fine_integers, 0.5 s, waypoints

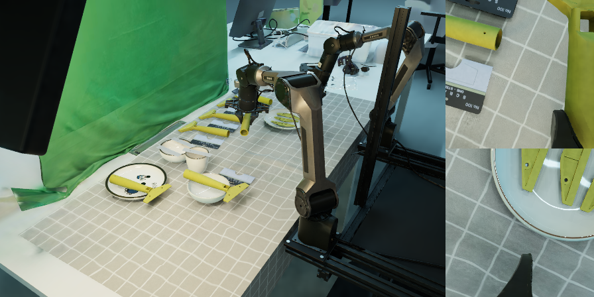R 260 -282 110, 21 13 -97, 48 -88 -1, 73. L 369 24 122, 22 -35 -91, -91 -42 -6, 25. Camera -250 1087 746, 48 -71 -52, -83 -56 0
26023,-28233,11037,-29536,-7545,-3707,7291,36863,2419,12182,24389,-15901,5767,2537

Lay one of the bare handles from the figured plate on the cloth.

26014,-28236,11023,-29545,-7550,-3710,7186,34170,-2685,7303,22463,-18515,4476,1436
